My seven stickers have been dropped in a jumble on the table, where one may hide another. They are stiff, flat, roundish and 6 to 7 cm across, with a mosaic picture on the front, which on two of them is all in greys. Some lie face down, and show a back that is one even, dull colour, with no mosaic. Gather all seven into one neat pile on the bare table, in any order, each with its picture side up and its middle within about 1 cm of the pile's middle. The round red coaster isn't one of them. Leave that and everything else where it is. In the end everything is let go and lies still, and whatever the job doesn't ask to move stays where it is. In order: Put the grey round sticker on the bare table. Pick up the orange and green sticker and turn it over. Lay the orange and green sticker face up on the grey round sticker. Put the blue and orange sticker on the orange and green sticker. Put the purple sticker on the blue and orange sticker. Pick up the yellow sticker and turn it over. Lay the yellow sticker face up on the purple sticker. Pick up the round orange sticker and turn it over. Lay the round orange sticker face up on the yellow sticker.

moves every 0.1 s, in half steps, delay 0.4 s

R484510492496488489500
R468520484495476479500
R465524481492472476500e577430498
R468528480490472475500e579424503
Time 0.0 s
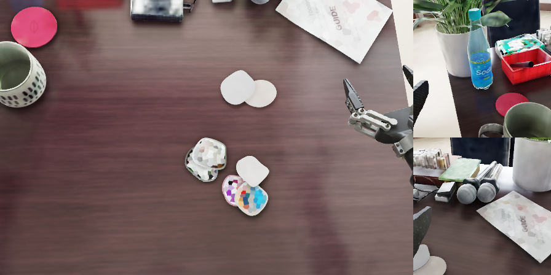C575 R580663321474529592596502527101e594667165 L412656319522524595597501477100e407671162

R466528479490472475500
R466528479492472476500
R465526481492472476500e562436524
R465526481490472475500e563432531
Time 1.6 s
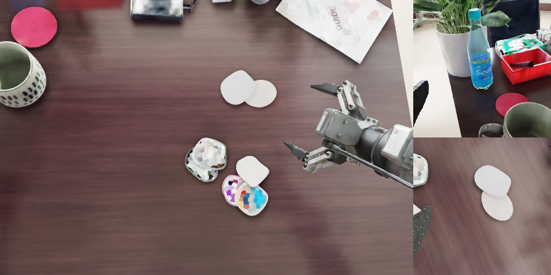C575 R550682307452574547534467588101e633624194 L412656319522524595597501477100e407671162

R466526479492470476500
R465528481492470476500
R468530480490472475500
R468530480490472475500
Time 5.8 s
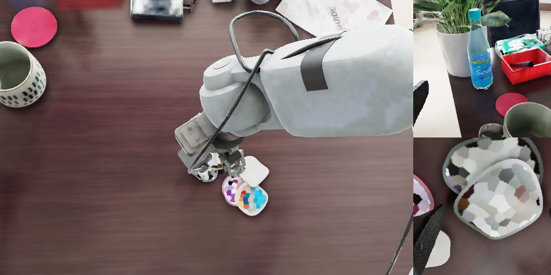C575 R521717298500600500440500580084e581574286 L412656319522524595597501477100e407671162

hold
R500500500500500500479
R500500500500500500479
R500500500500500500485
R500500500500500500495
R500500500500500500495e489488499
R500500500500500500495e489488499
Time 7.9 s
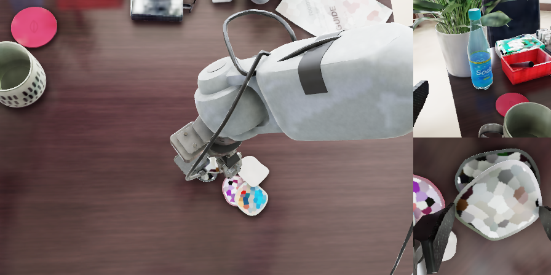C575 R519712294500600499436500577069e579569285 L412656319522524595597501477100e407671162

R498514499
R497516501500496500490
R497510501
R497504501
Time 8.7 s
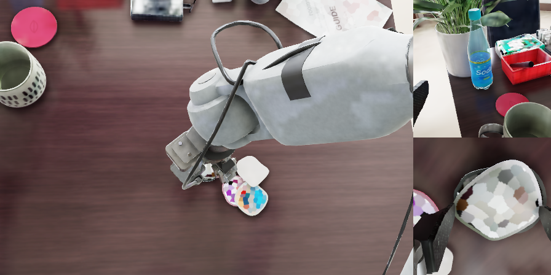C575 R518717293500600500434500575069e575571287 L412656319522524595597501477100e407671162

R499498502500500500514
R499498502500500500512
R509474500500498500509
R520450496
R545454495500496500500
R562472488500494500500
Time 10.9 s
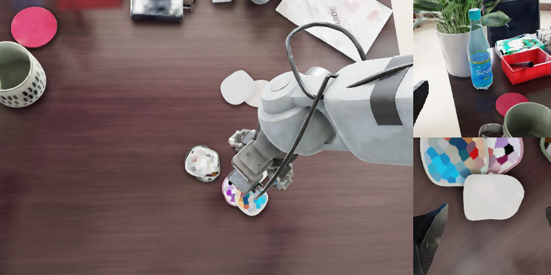C575 R539709290500600500428500569080e591561273 L412656319522524595597501477100e407671162

hold
R500514500500500500493
R500524500500500500493
R504526497498500499494
R503522499
R502518501
R502518501
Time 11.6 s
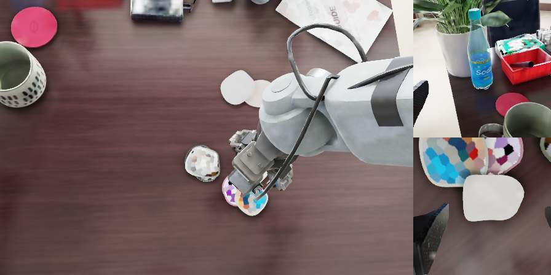C575 R539710290499600500428499569076e591562273 L412656319522524595597501477100e407671162

R501518503
R502518501
R502514501
R502508501
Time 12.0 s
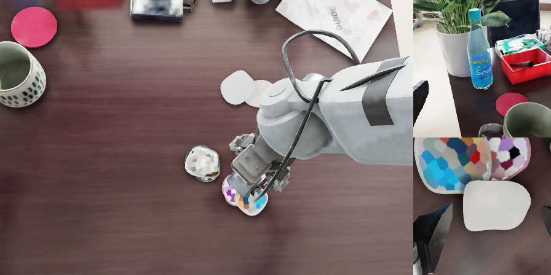C575 R539715289499600499427500569073e590565276 L412656319522524595597501477100e407671162

R501502503
hold
hold
hold
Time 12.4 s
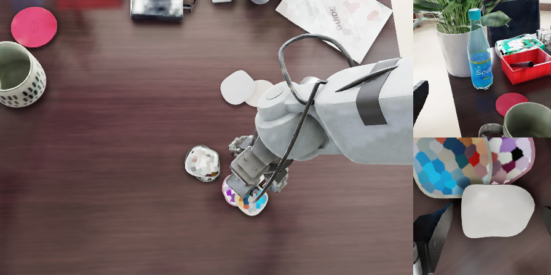C575 R539717289499600499428500569073e590566277 L412656319522524595597501477100e407671162

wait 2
R500502500501498498480
R500502500500498500480
R499500497500500500485
R501500498500502500495
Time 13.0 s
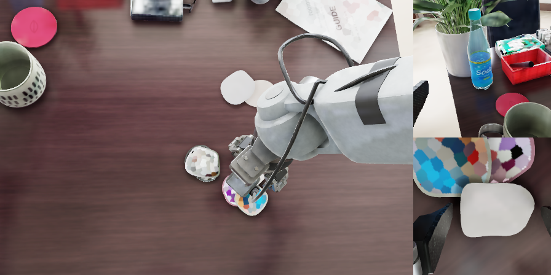C575 R539717289499600499428500569073e590567278 L412656319522524595597501477100e407671162

R501500498500500500495
R501500498500500500495
R501500498500500500505
hold
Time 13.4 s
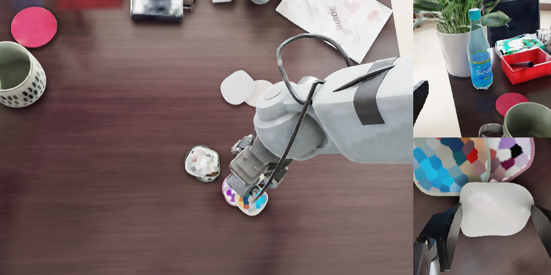C575 R539717290500600500427500569058e589567278 L412656319522524595597501477100e407671162

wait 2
R497474501501498503490 L500500500500500500466
R496450503504496506490 L500500500500500500466
R490442511513492520490 L500500500500500500474e477476489
R488448510517488529490 L500500500500500500492e470468485
R487452505516486530490 L501506498
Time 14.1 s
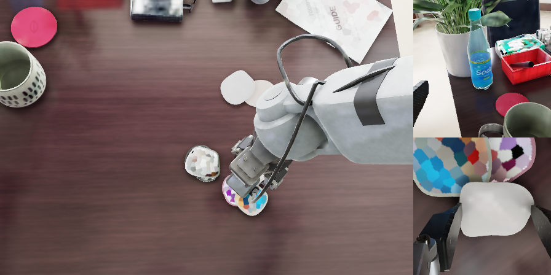C575 R539716289499600499427500568058e592565275 L412656319522524595597501477093e406670162

R483450507518486531490
R483452512518488531490e583518405 L529502494505514498500e472466484
R481452511518488531490 L556502490508528497500e466458483
R478454514518488531490 L566518484506532496500
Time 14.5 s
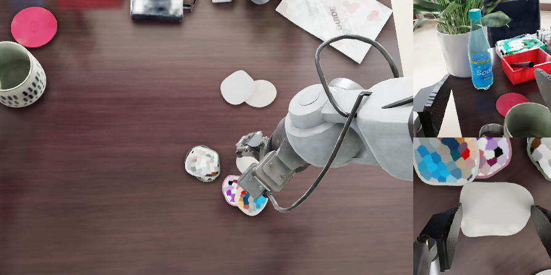C575 R536705291481598508423480561058e604562261 L412656319522524595597501477067e403667161

R480456514518488531490 L568514484509532495500
R488472510511492519490 L543512490505522498500
R488474512511492519490 L542510492505522498500
R480464517516488526490 L559506489511530496500
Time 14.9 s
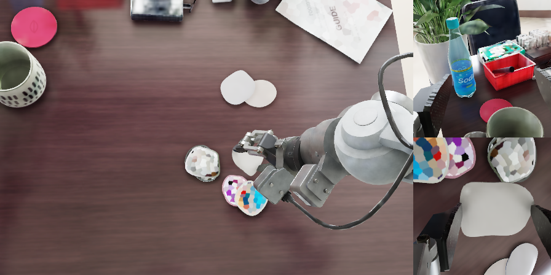C575 R532696292459589517425456549057e618566245 L421655317537519591593502462067e400664160

R490476515511494519490 L544508493506522496500
R489476517512494517490 L541508494506520496500
R480466519517490524490 L559502489511528496500
R488476514511494519490 L544506493506522496500
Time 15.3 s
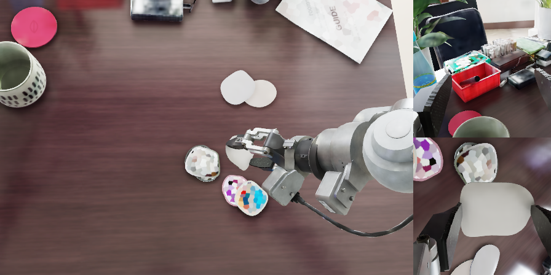C575 R528689293442579521430439537057e626572234 L434657314555512583583503444067e397663161

R488476514511494519490 L543506494505522498500
R478468518516488526490 L558504491509530495500
R486478515511492519490 L543504494506522496500
R488480516511494519490 L542506496506520496500
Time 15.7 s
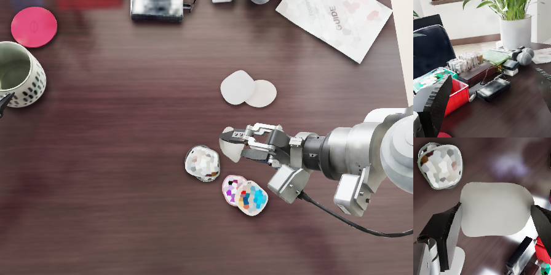C575 R525684295432569523437428529057e630579228 L442658311567508574574505433067e393663166

R476468517514490525490 L559502489511528496500
R486480515509494518490 L544504493506522496500
R486482515511492519490 L543504494506522496500
R475472514516488526490 L558504491509528495500
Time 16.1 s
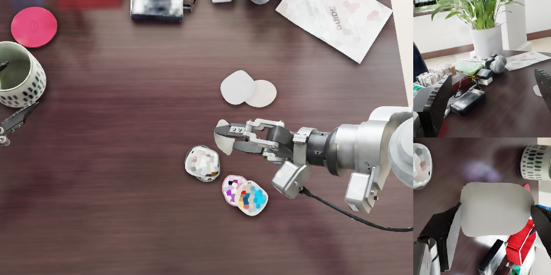C575 R520678297419555523448416516057e634589225 L454659309580503560560508420067e389665174

R485488513509494518490e492490539 L542502496506520496500
R485490513510492516490e486478556 L542502496506522496500
R473478514515488523490 L555504492511530496500
R483490512510492516490 L541504498508520497500
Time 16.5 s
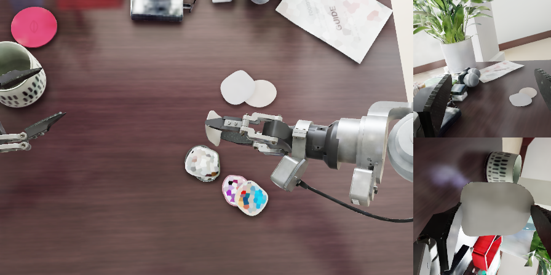C575 R515672299409537521463407505057e635595227 L465660305590498543543513410067e386667184

R482494509508492515490 L542504501506520496500
R471480513514488525490 L557504493509528495500
R479490510510490516490 L543502499506520496500
R479498510510492516490 L542502501506520496500
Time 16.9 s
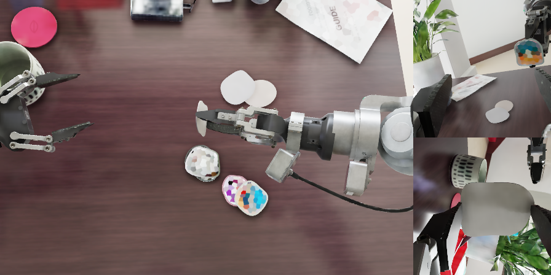C575 R511668301404523518476403496057e631593238 L475661303596495527527517405067e386672197

R471486513515490523490 L550504498509526495500e502502577
R474496507510490516490 L544500502507520495500e493492568
R479498507509492513490 L532504507501506498500
R477494506510494516490 L530504506
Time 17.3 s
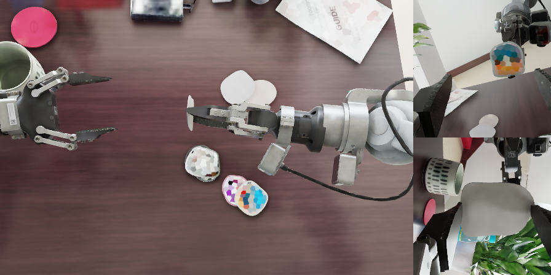C575 R506664302401507512492401486057e627595250 L485662301599493508510522403067e389675209

R478500505509494513490 L530502503
R483500503506494510490 L524498501e488488510
R489498504505496507490 L514498503e482484509
R494500504 L511500501
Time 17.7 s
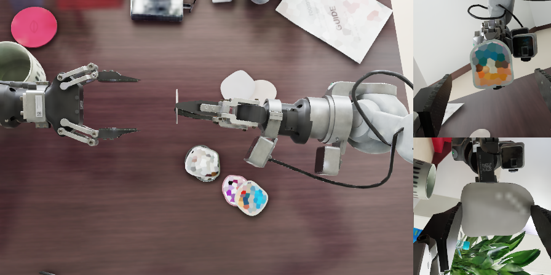C575 R502662303400495507504402479057e623598259 L493662301600492499501525403067e390676218

R498502504 L510498503
L510498503
L510498503
L510500503e490490506
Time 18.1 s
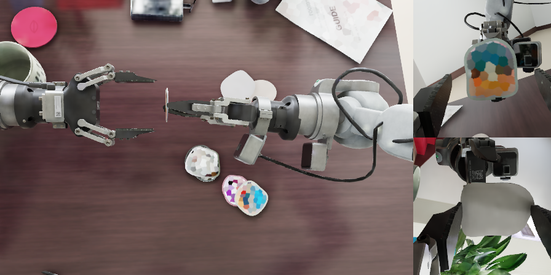C575 R499662303401488503511404476057e619601265 L498663301600492499501525403067e390676220

L505500503e486488506
hold
L496496504
L494496504
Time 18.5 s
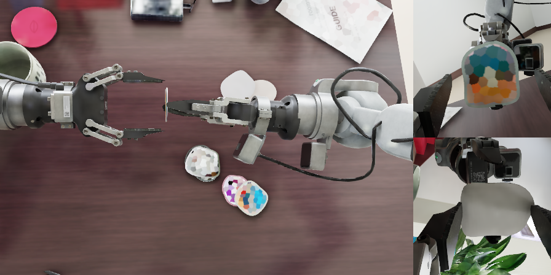C575 R499662303401488503511404475057e619601265 L501663301600491499501525403067e390676221

L494496504
L496500500
hold
hold
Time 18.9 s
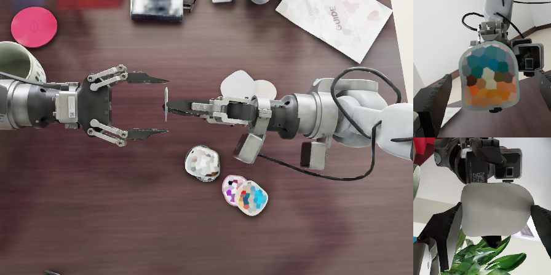C575 R498662303401488503511404475057e619601265 L502663301600491499501525403067e389675222

hold
hold
L500500500500500500474
L500500500500500500474
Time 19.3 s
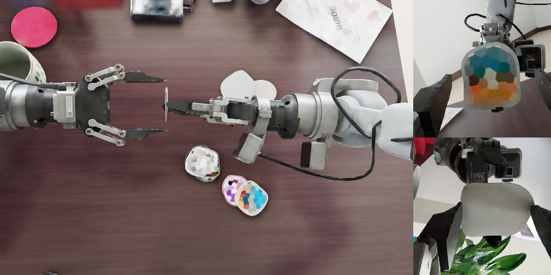C575 R498662303401488503511404475057e619601265 L501663301600491500502525403067e389674221

L500500500500500500481
L498502499500502500494
L498500499500502500494
L500500500500500500494
L500502500500500500504
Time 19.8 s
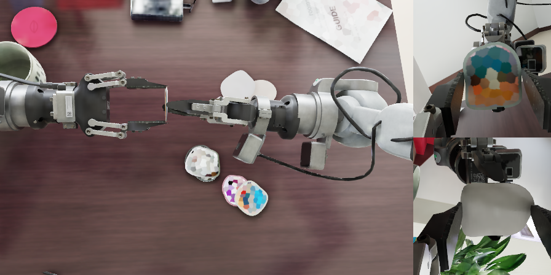C575 R498662303401488503511404475057e619601265 L501663302600491500502525403047e389674221

L500500500
R502500501500500500522 L500500500500500500490
R504500502500500500522
R526504502501500498517 L480508495500500504490
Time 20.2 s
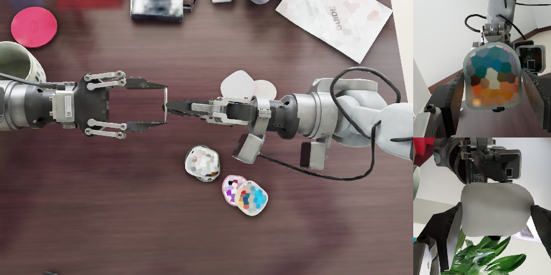C575 R498662303401488503511404475057e619601266 L501663301600490499502525403047e389674221

R547506499502498496505 L461514492502502510490
R558512500507496481500 L471526490505504522490
R555514501511492470500 L492536489506506532490
R552506503512492466500 L512534486507510535490
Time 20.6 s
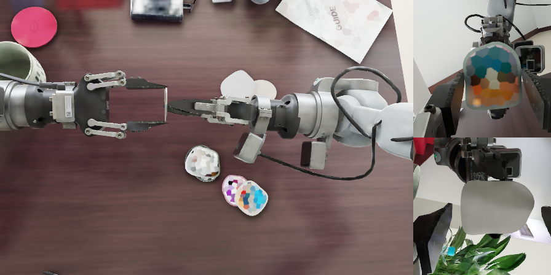C575 R500662303401488502511404475077e620600264 L500663301600492499501525403047e387673221

R551510501512492466500 L520534483507510535490e476466535
R550512498514490467500 L525532486507510535490e481468539
R551514496515490465500 L525532486507510535490
R550514498513490464500 L527530486508510533490
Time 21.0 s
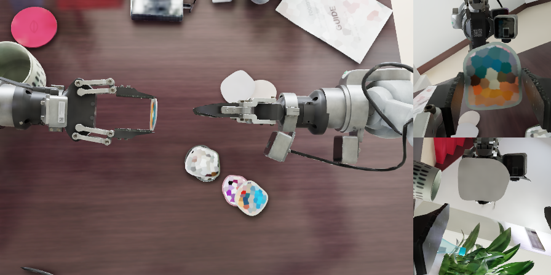C575 R510665303400503498498404471078e623596257 L497670299600509496494527404047e383669222

R548514497512490466500 L527530486509510536490
R549518495514490467500 L529530487509510536490
R549520495514492467500 L530528488508510533490
R547520494512492466500e481438488 L529530487507510535490
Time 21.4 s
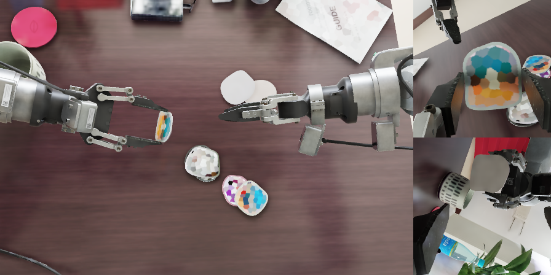C575 R522669302405531492474412461078e627588248 L501680296592537490479528406047e381664232

R546518492512490466500e470424498 L529530487507510535490e516472572
R551524492511490463500 L529530487508510533490e517464578
R551526492511490463500 L525534490509510536490
R547524490513490464500e459428502 L525534490506510537490
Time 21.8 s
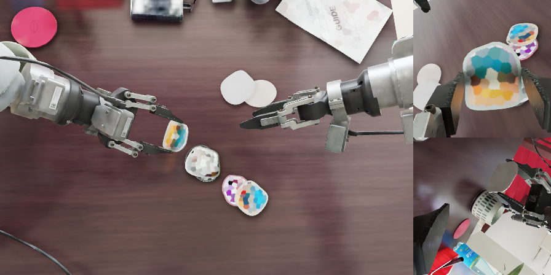C575 R531673301414551491459422452078e627582243 L505687294581558488468525409047e383662241

R546524492512490466500e447420507 L527532491507510535490
R550528489511490465500 L523536494507510535490e544448587
R550530489511490463500 L521538493507510535490e547436590
R545530486511490465500e446440509 L514542498508510538490
